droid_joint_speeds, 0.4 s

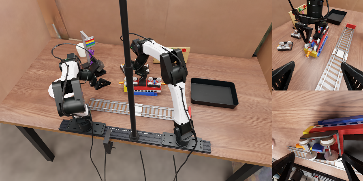R joints 37 121 104 -68 -19 42, 321 59 111, -10 33 -94, -8 -94 -32, 84. L joints 23 59 42 -60 62 76, 217 184 193, 46 -76 -46, -86 -51 0, 85. Camera -472 -96 919, 65 11 -75, 17 -99 0

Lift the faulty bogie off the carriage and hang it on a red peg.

[-0.04, -0.02, -0.06, 0.05, -0.09, 0.69, 0.06, 0.00, 0.00, 0.00, 0.00, 0.00, 0.00, 0.06]
